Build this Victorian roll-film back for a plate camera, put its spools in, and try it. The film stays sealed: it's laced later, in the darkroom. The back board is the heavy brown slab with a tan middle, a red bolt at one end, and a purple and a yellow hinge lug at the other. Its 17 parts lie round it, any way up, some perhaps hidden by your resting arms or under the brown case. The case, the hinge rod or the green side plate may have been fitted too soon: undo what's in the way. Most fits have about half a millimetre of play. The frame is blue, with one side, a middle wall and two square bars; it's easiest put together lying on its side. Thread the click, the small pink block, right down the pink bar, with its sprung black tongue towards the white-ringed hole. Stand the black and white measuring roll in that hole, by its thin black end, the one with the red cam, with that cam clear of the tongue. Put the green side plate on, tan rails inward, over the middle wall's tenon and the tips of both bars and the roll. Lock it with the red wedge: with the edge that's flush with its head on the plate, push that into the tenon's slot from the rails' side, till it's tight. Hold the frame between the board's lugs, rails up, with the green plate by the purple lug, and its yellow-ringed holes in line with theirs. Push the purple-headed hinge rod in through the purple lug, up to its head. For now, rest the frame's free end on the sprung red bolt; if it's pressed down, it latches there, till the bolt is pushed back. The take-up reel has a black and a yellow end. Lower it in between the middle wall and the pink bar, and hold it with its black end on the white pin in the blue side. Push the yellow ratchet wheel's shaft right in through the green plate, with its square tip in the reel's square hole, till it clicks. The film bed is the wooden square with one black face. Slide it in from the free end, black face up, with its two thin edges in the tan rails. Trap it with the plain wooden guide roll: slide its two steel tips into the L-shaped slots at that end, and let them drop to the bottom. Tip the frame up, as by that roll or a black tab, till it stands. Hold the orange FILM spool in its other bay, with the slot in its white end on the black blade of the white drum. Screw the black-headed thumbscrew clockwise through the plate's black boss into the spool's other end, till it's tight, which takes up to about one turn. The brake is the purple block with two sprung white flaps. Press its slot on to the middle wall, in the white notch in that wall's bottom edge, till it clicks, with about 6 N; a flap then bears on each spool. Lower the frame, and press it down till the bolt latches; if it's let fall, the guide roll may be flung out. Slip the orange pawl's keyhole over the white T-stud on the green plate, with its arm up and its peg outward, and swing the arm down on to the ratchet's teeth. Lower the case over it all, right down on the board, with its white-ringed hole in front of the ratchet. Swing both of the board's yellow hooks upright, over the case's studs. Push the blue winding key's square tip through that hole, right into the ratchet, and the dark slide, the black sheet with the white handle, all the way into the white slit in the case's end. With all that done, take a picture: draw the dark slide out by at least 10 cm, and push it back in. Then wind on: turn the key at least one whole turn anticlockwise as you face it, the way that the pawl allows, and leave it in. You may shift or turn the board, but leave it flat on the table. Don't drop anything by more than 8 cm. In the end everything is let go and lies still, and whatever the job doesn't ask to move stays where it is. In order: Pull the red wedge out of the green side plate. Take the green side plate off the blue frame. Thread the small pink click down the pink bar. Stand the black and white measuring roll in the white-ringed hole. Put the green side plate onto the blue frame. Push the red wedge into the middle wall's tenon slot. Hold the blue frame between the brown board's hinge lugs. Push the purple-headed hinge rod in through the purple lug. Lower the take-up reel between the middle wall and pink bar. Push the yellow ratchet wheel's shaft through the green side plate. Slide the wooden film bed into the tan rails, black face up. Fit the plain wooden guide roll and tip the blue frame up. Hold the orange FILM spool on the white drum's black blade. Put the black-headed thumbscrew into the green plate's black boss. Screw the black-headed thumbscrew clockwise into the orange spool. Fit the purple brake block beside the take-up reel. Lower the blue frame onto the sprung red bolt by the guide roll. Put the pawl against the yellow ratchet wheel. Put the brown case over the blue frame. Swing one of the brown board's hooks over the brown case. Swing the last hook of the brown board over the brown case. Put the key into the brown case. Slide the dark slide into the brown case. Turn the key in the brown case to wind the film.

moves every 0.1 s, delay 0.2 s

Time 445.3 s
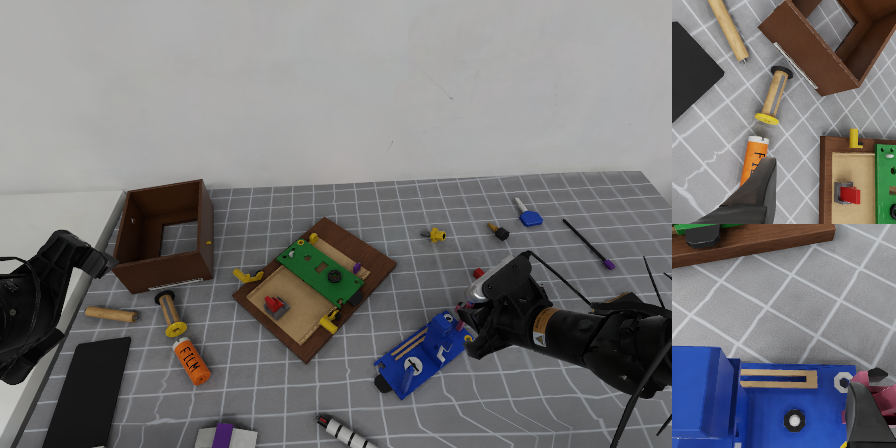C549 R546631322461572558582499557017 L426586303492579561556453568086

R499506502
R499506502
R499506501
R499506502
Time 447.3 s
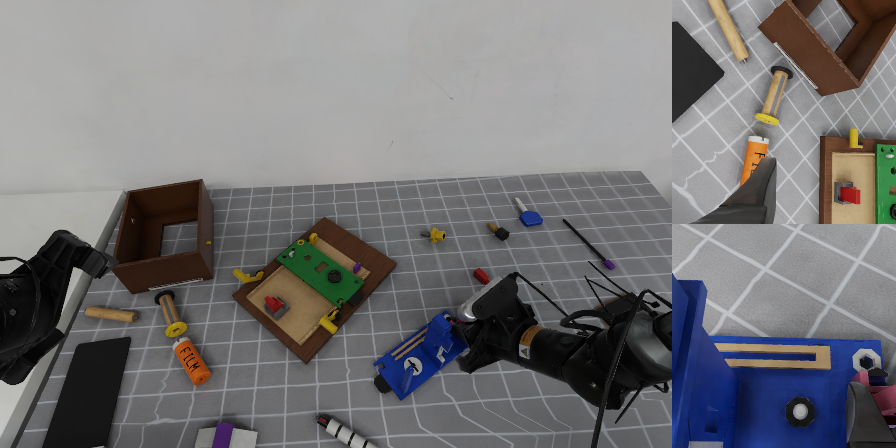C549 R546643322461572557582499558017 L426586303492579561556453568086

R499503501
R500504501
R500504501
R501506500
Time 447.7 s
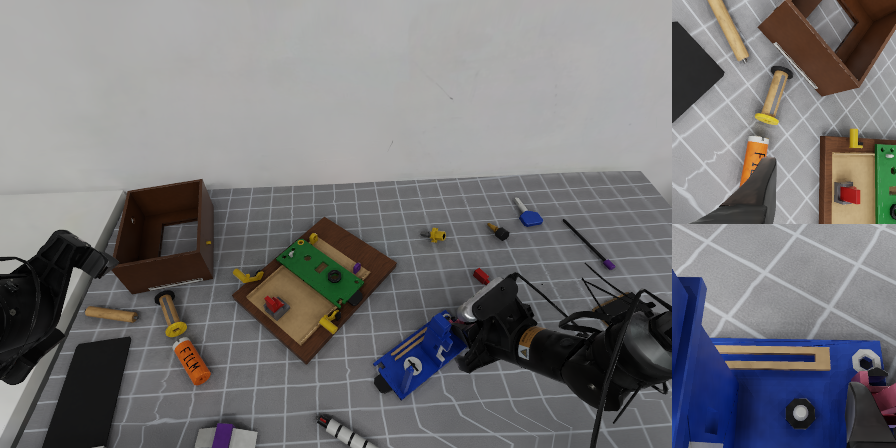C549 R546643322460571558582499558017 L426586303492579561556453568086

R501507499
R500500500500500500490
R500500500
hold
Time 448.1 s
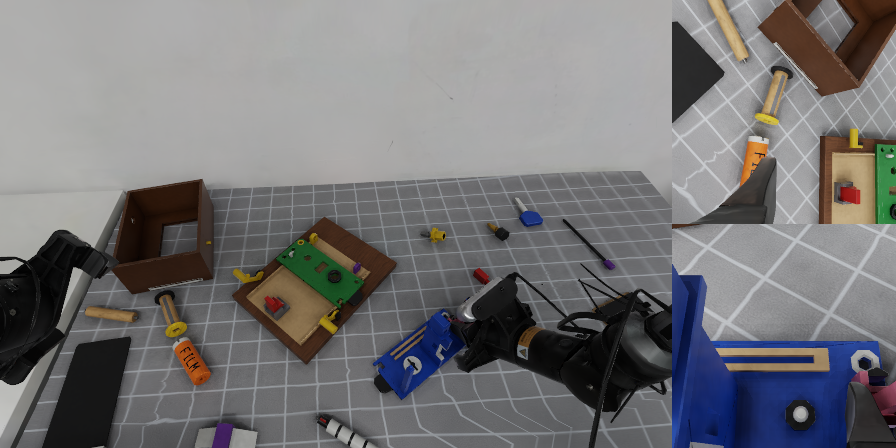C549 R546643323459570559582499558017 L426586303492579561556453568086

hold
R500501500500500500520
R500501500500500500520
R500501500500500500515
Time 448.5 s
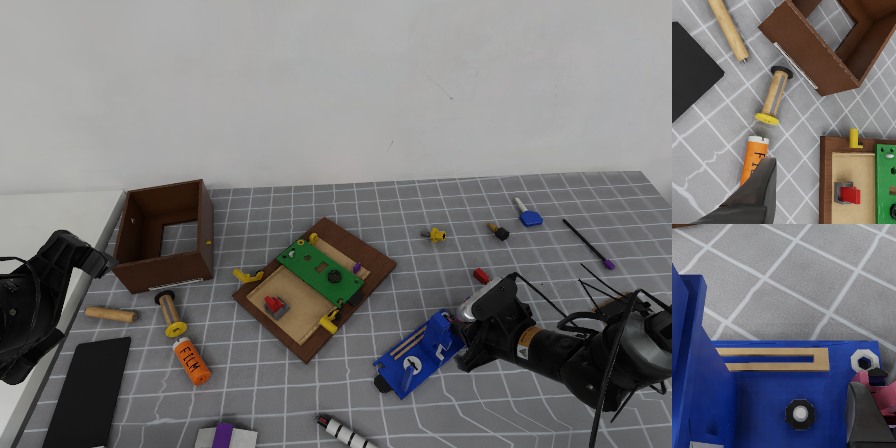C549 R546643323459570559582499558019 L426586303492579561556453568086

hold
hold
hold
hold
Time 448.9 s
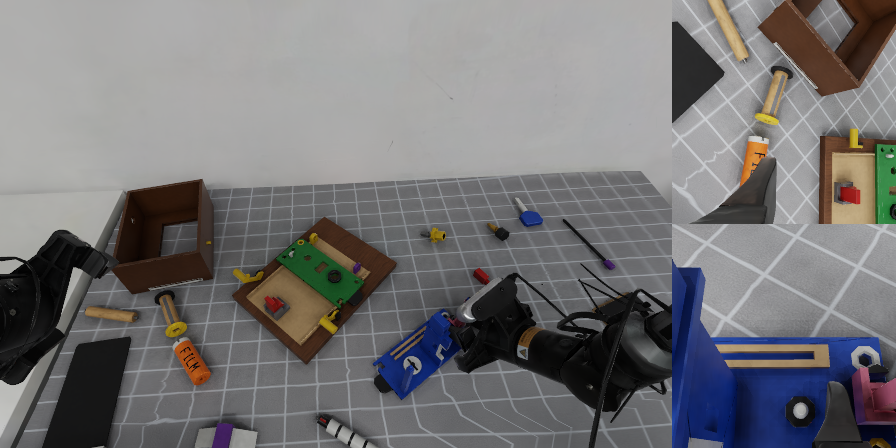C549 R546644323460570559582499558036 L426586303492579561556453568086

hold
R500498501
R500498501
hold
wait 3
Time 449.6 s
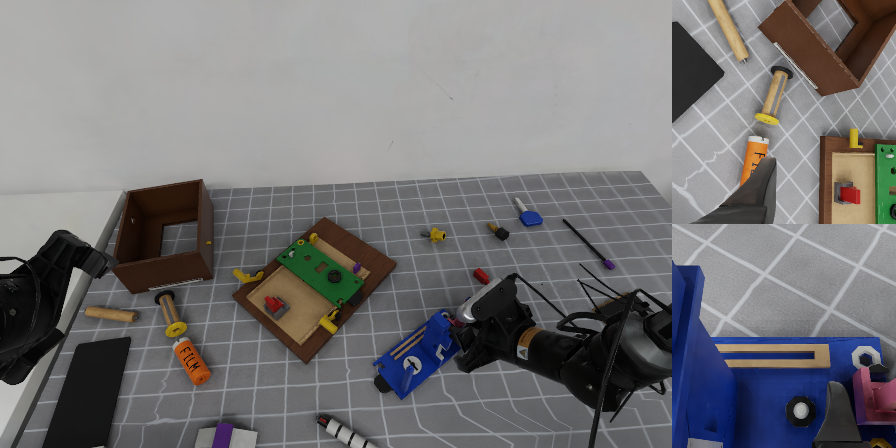C549 R546644323460570559582499558036 L426586303492579561556453568086

hold
R504494495 L506501504499507504460
R507487490 L513502509497514507460
R516483485499504501500 L517503510496519509468
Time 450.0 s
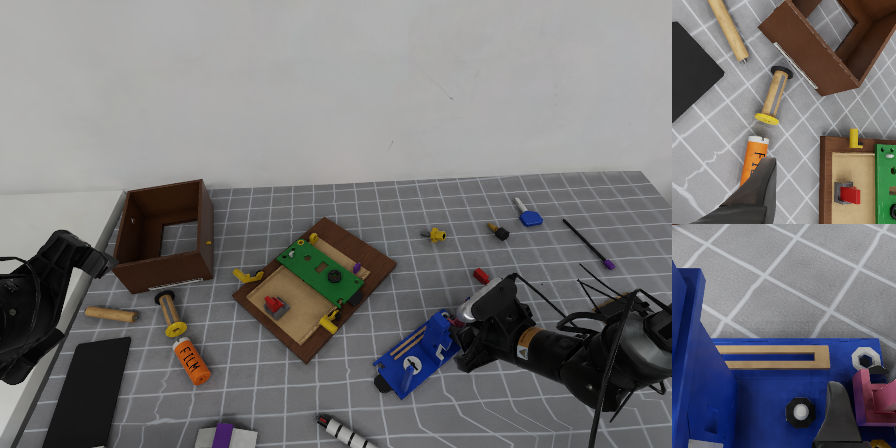C549 R546644323459570559582499558036 L426586303492579561557453568078

R523484481497507501500 L518508511494521510487
R530490478494514501500 L519511510493521511500
R534495478493519502500 L520511510492521510500
R537494488493522501500 L520511509493521510500
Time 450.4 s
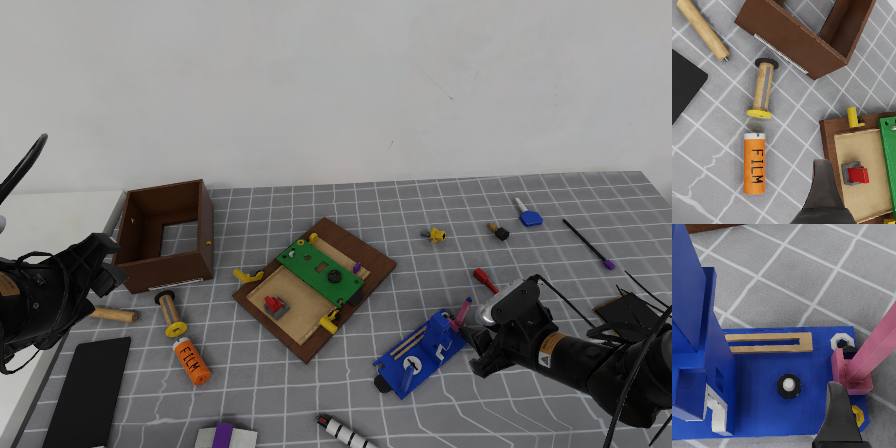C549 R551638318461569561584499554036 L431586305497581559573461557039

R538491500494524501500 L519512507493522511500
R531483514495520500500 L518513505493520510500
R524478522496515499500 L516512504494518509500
R517475526498511498500 L514510503495515508500
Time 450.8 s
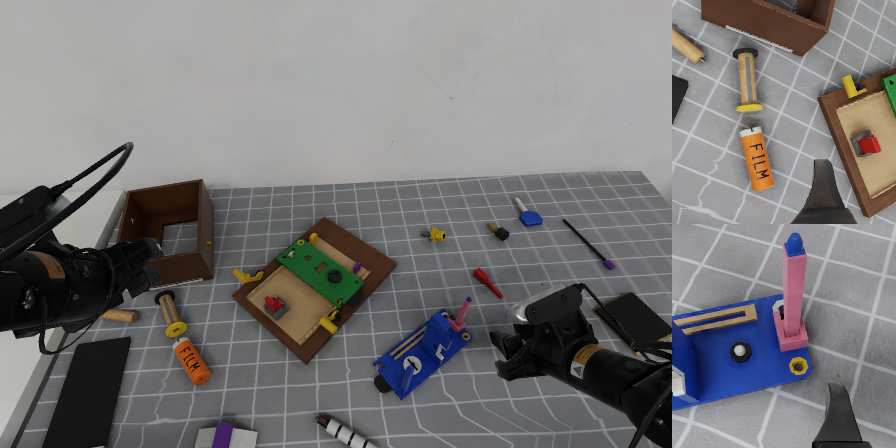C549 R561634314474572565594502535036 L438589308502584553588473540039

R516471524498509498500 L513510503495515507500
R517468522498508498500 L513510503495515507500
R517465520498508497500 L514510502495515507500
R517463515499507497500 L515510502495514507500
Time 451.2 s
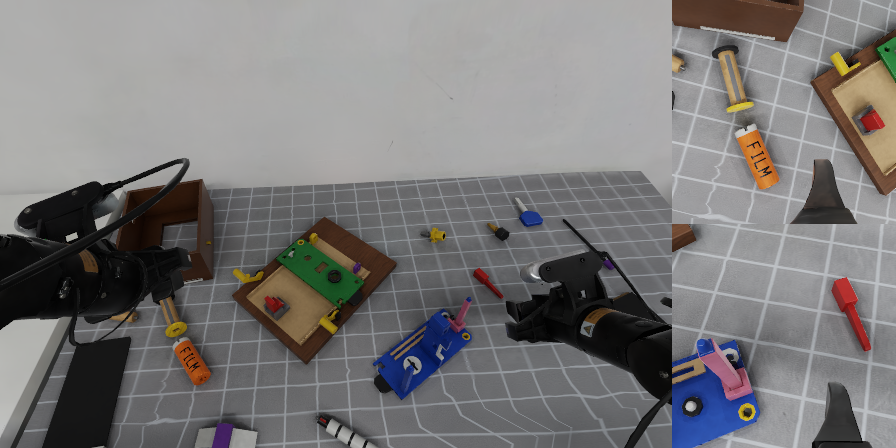C549 R567626322484573566597500523036 L443592310504587549595482524039

R517461511499507497500 L515511501495514507500
R518460509499507497500 L514510501495515507500
R519459505498508497500 L513511500495515507500
R519458502498507498500 L513511500495515507500
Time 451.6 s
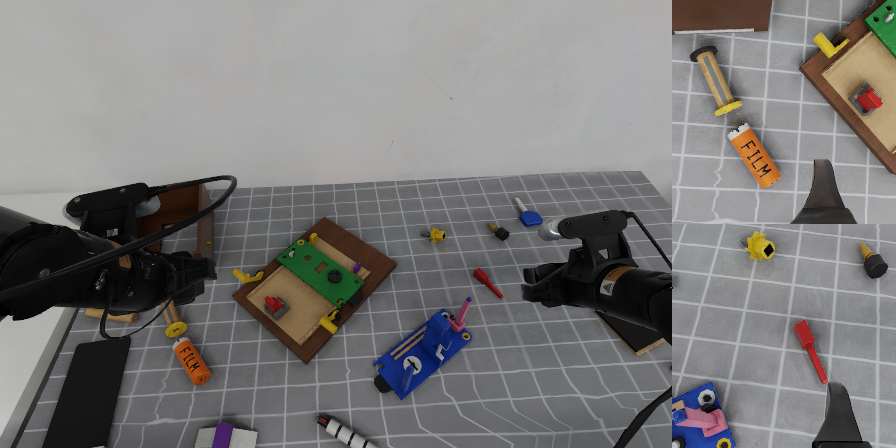C549 R572613328490574567599498517036 L448595311505590543599490509039

R518458499498507499500 L514511500495515507500
R516457494499506499500 L515511499495515507500
R514457489499506500500 L515512499496515507500
R514458487499505500500 L514512498496515507500
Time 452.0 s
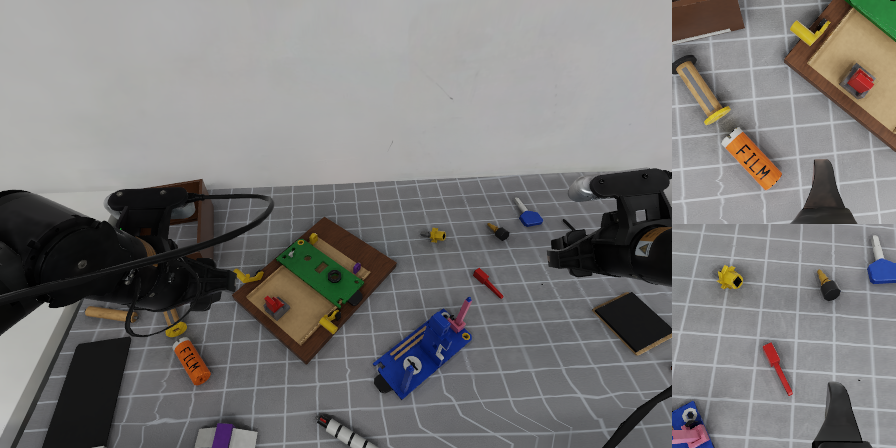C549 R577600329497574567599495510036 L453597311506592539600497493039

R508459482503503500500 L514512498496516507500
R502460478506500499500 L514511498496516507500
R499463478508498499500 L513511498496515507500
R498468479509497498500 L515513497495517508500
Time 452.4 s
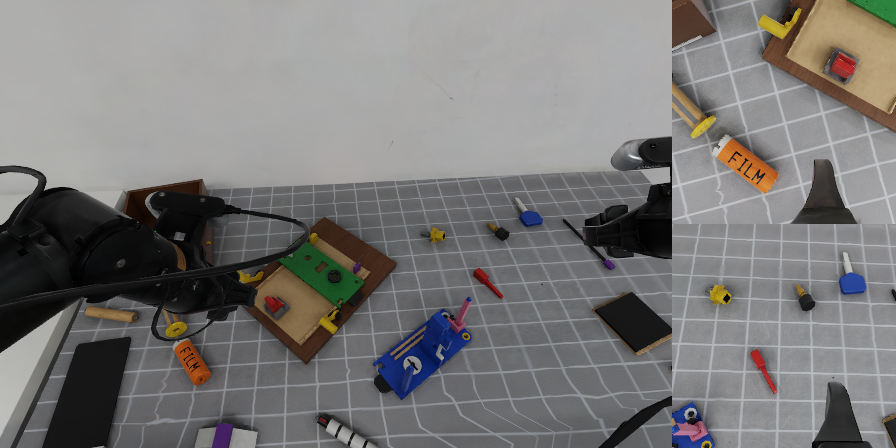C549 R581586325500573569600495505036 L458600311506594534597503476039

R496472480511495498500 L518515496495520509500
R497482486507497498500 L519516494495522509500
R499493492503498498500 L519516494495522509500
R501499497 L519516493495522510500
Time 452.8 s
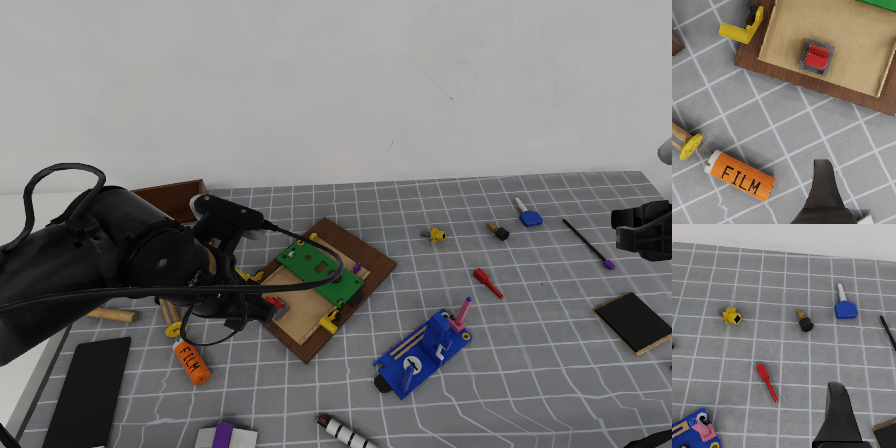C549 R580576319498564577599494508036 L464604310505596529590509457039

R502500497 L520517492495522510500
R502500498 L519517491494523510500
R501499498 L518517490494523509500
R501500498 L517517489495523509500
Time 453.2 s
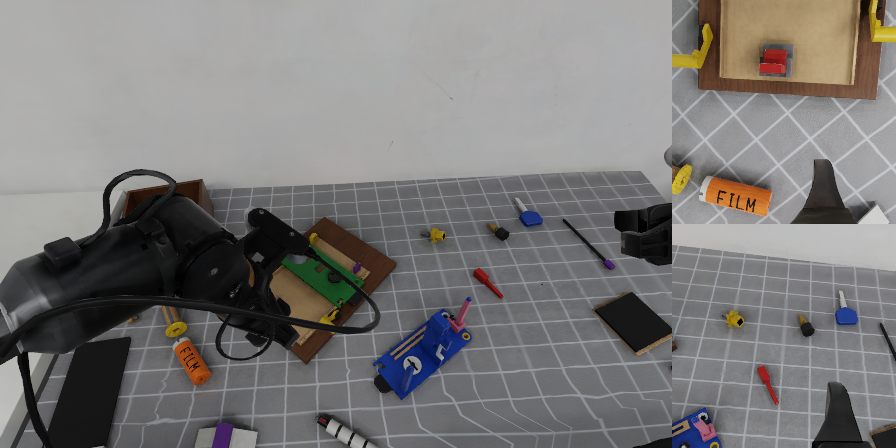C549 R579575318497563578599492510036 L472609308503597524575514435039

L517518488495523509500
L517518487495522509500
L517518488495522509500
L516518487495523509500
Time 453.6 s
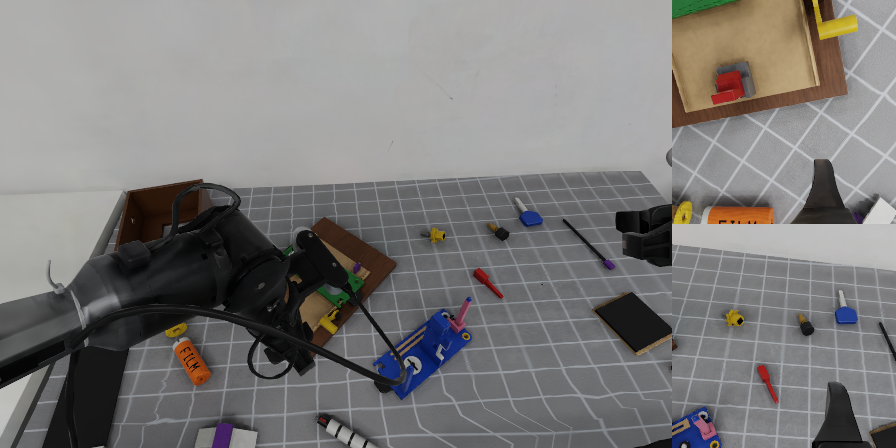C549 R579575317497563578599492510036 L478613304500598518554516418039

L515518486495523509500
L514518485495523510500
L514518485495523510500
L512518484495523510500
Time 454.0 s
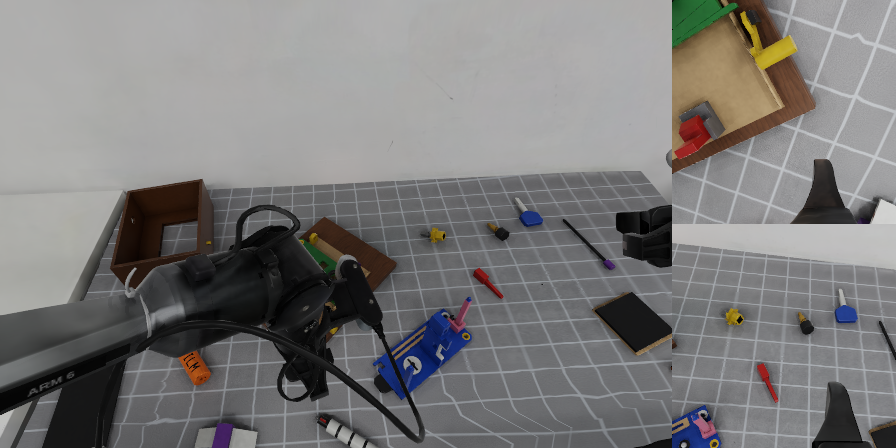C549 R579575317497563577599492510036 L485619300496599515530515406039

L511518483495523510500
L511519483494523510500
L510519482494523510500
L509519482494522510500
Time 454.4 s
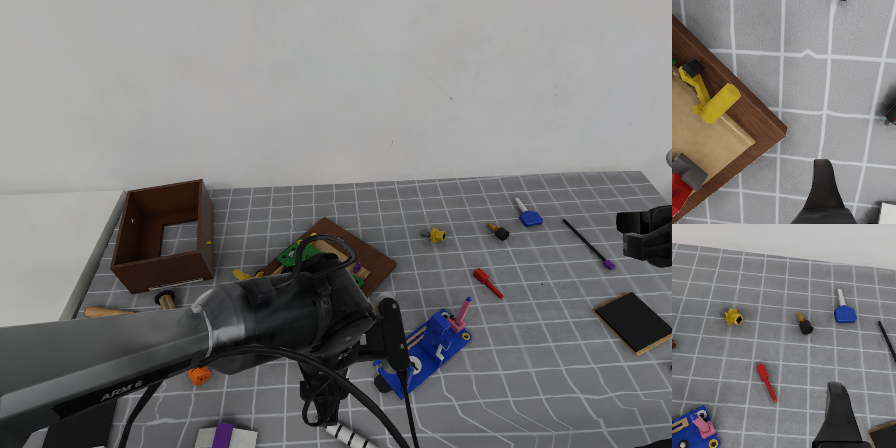C549 R579575317497563577599492510036 L491624295490599512504512401039

L508519481495522509500
L504513487496515507500
L503512488497514506500
L503512489497513506500
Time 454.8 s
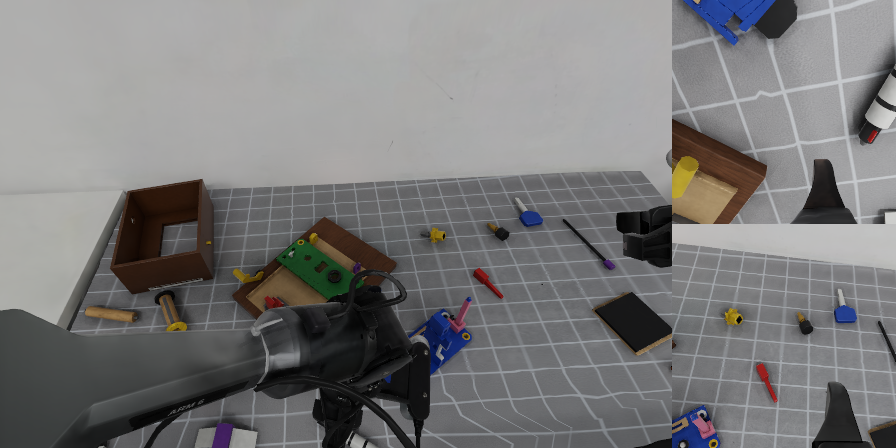C549 R579575317497563577599492510036 L495629289484598510479506403039

L502512489497514507500
L501510492497510506500
L499508493497508505500
L498508493498507505500
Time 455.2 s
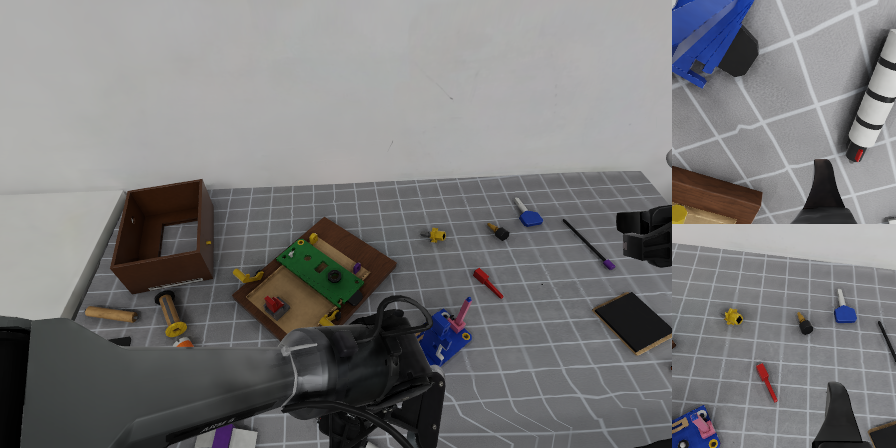C549 R579575317497563577599492510036 L497633286481598509465502406039

L498508492498508505500
L499508492497508505500
L499508493497508505500
L498507494498507505500
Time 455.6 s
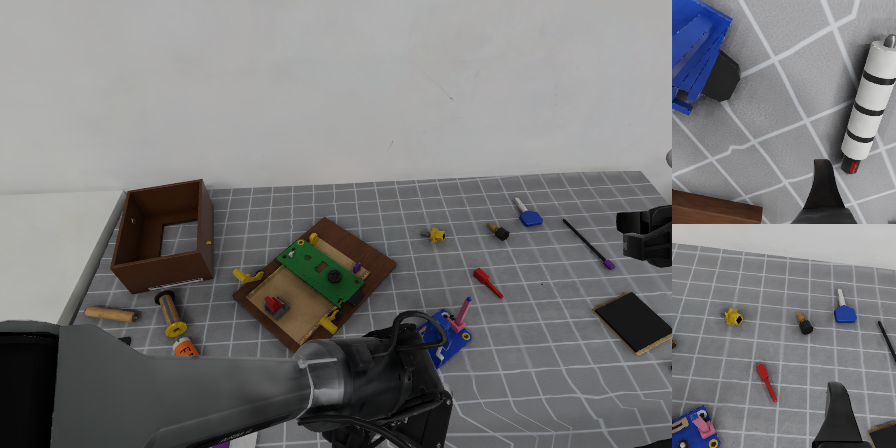C549 R579575317497563577599492510036 L498634284479597510457500410039

L497506495498504504500
L496504497499502503500
L495503498499501503500
L496503498499501503500
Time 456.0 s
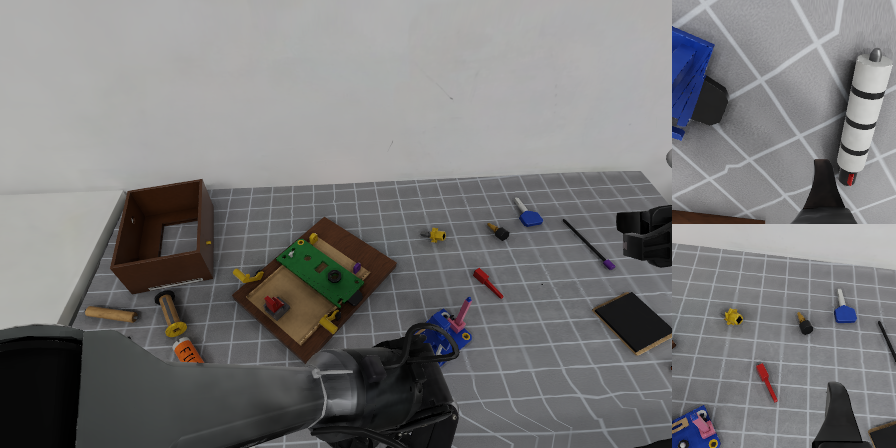C549 R579575317497563577599492510036 L499636282478597510452498412039

L496503499499501503500
L495503499499501503500
L496502499
L497501499
L498501500
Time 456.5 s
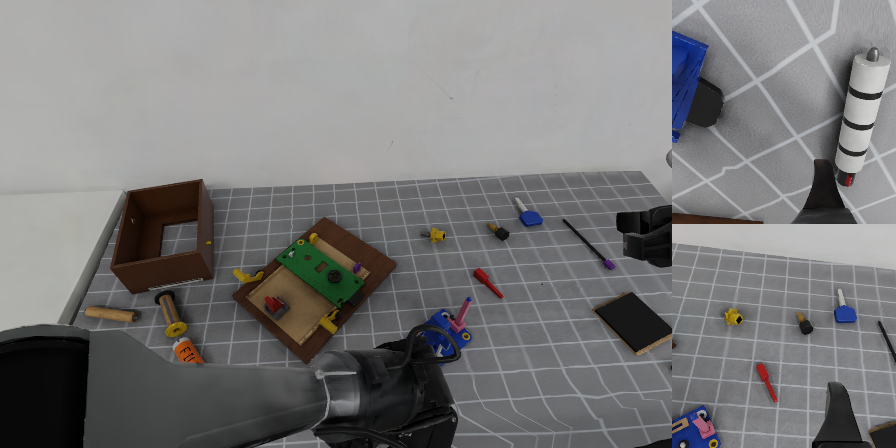C549 R579575317497563577599492510036 L499636282477597509451496413039

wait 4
L499503500
L498505501
L498507501
L497509501
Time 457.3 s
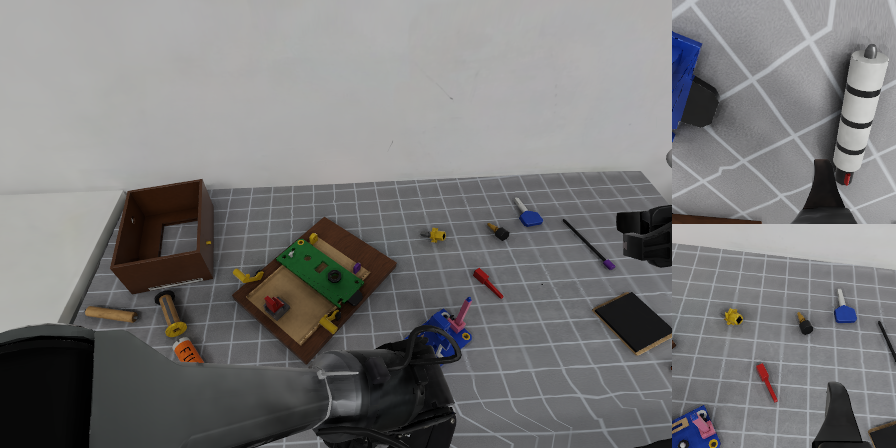C549 R579575317497563577599492510036 L498637282475597509451495413039

L498510501
L498510501
L499510501
L498510502
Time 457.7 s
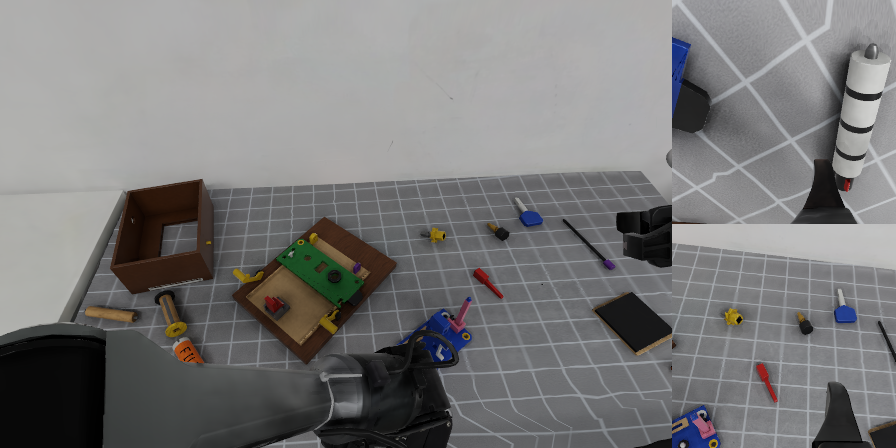C549 R579575317497563577599492510036 L497639282475596509450495413039

L499509502
L498509502
L498510502
L498510502
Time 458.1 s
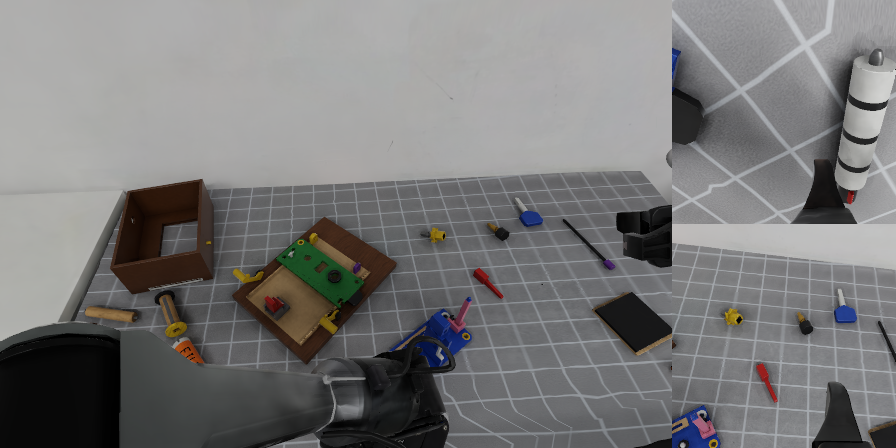C549 R579575317497563577599492510036 L497641282475596509449495414039

L498510502
L498510503
L498509503
L498507503
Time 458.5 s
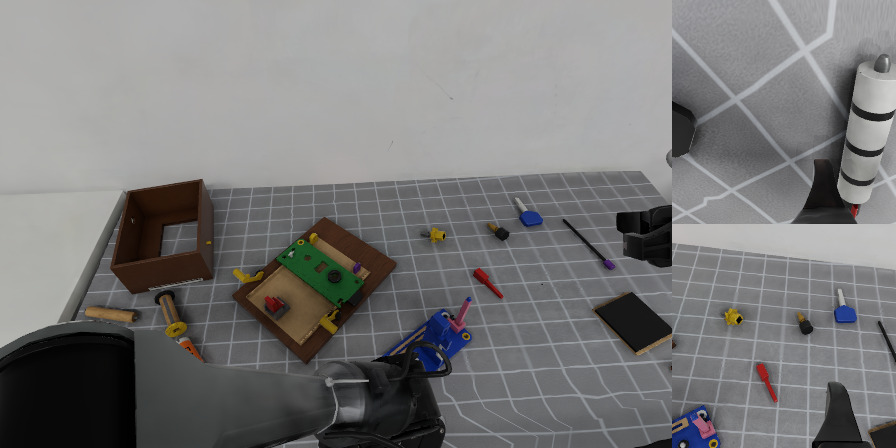C549 R579575317497563577599492510036 L496644282475596509449495414039

L498506502
L499505502
L499505502
L499505502
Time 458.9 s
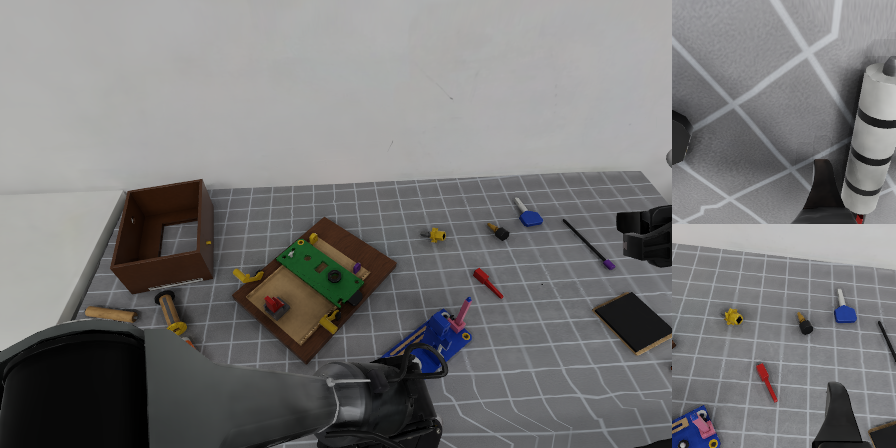C549 R579575317497563577599492510036 L496646282475596509449495414039

L499505501
L499505501
L499505501
L500505501
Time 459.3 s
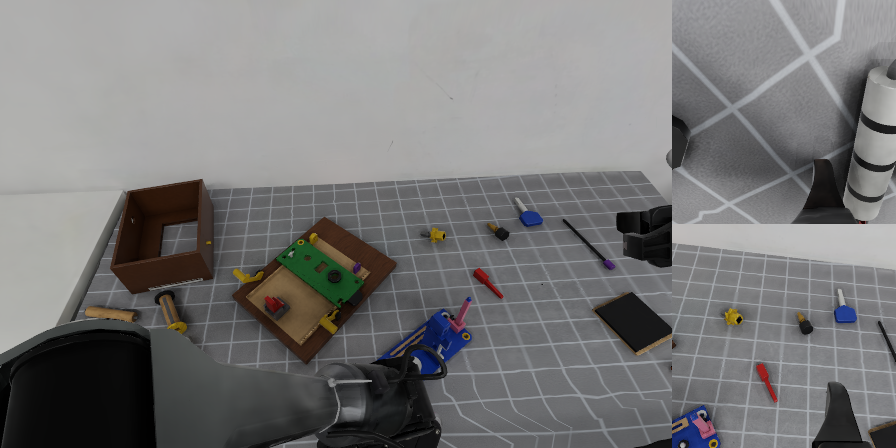C549 R579575317497563577599492510036 L496646282475596509449495414039

L500504501
L500503501
L500500500500500500500
hold
hold
hold
L500499500
L500498500
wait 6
L500499500500500500462
L500499500500500500462
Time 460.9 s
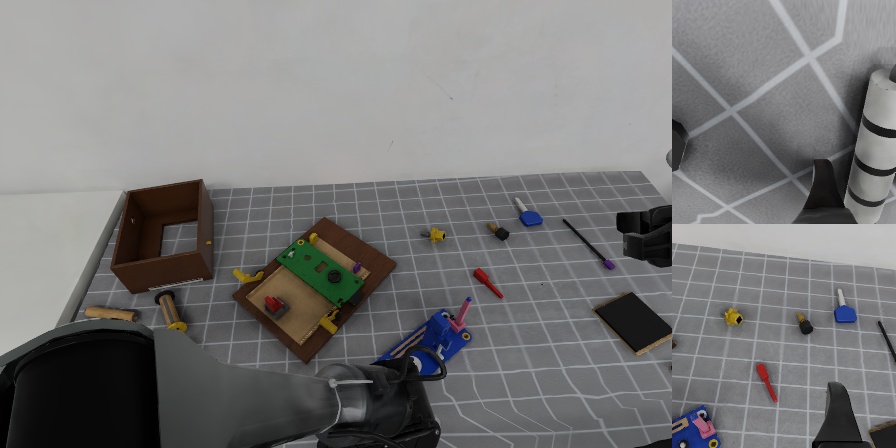C549 R579575317497563577599492510036 L496647282475596509449495414039

L501499501500500500478
L501499501500500500483
L501499500500500499484
L501499500500500499484
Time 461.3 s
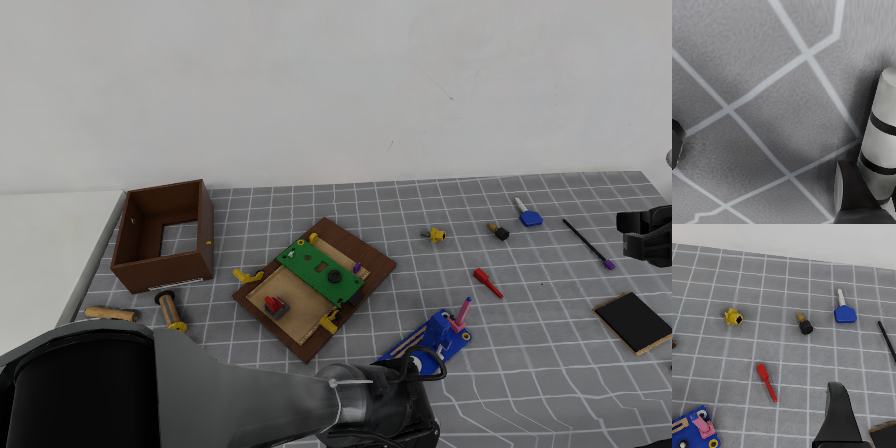C549 R579575317497563577599492510036 L495647282474596509449494414017

hold
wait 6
L502490500
L503479499501500498490
L516475497502499492490
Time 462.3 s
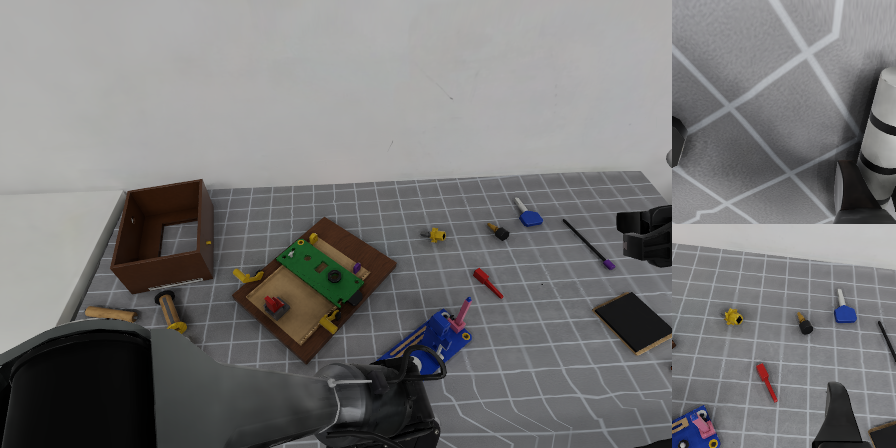C549 R579575317497563577599492510036 L495646282475596509449495414017

L529476494503499486490
L527485494502499488490
L533486492502499485490
L538483491502498482490
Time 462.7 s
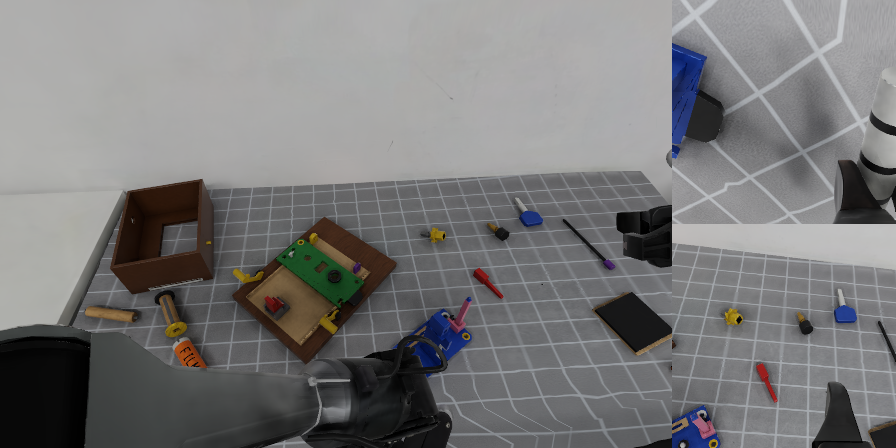C549 R579575317497563577599492510036 L500639282483598512449501414017

L534484491502498483490
L538480489502498481490
L542476487502498479490
L546469484501498476490
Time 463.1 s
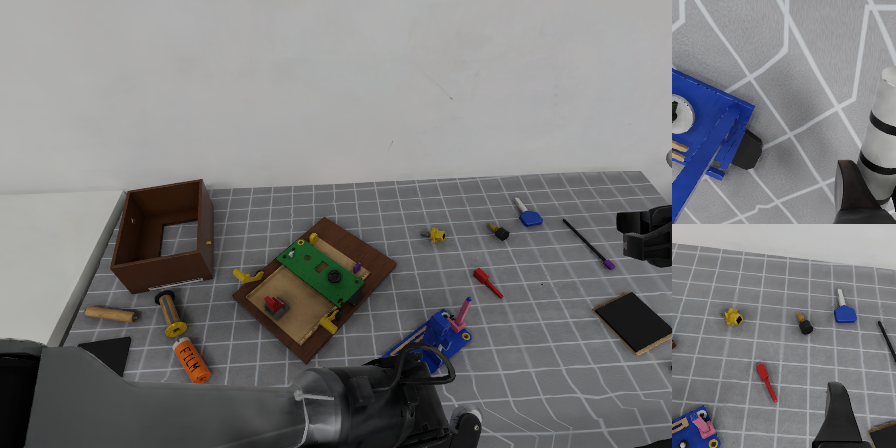C549 R579575317497563577599492510036 L510634280499599514450512414018

L548464482500498475490
L547461482499498474490
L545460482499498474490
L542463497500495475490
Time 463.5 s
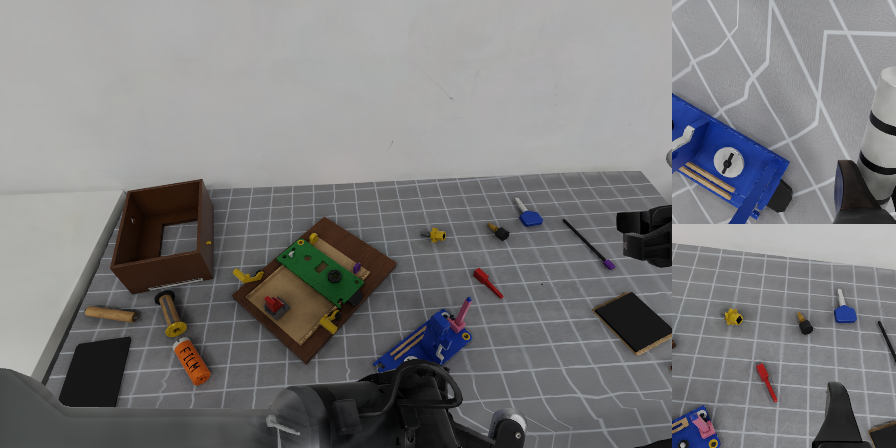C549 R579575317497563577599492510036 L523625276523596517456525414018

L540467511501491476490
L534475526502489479490
L528480535503488481490
L523486539504489485490
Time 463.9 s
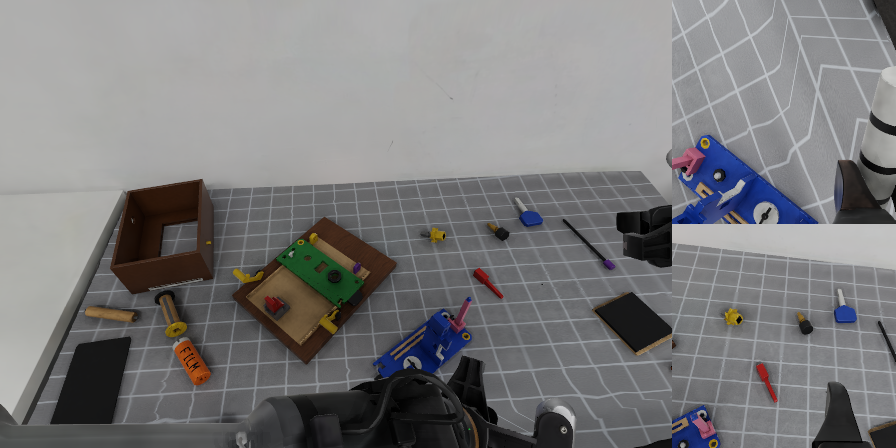C549 R579575317497563577599492510036 L535615276545587519468536412018

L521489540504490486490
L520490541503490486490
L519490540503490486490
L518489541502491485490
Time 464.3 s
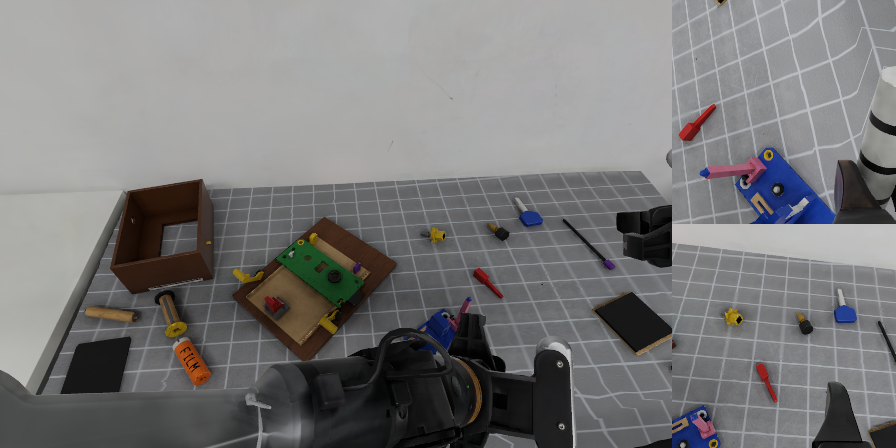C549 R579575317497563577599492510036 L541610288555578529485544411018

L518488541502492484490
L517488540502493484490
L516487540501493483490
L515486541501494482490
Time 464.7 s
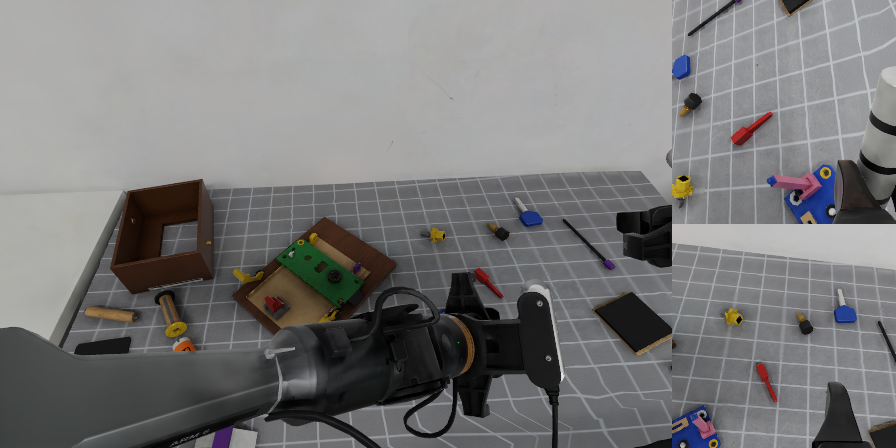C549 R579575317497563577599492510036 L545607302562569538501547412018

L513486538500495482490
L511486539500496481490
L510486540499497480490
L509487535498498482490
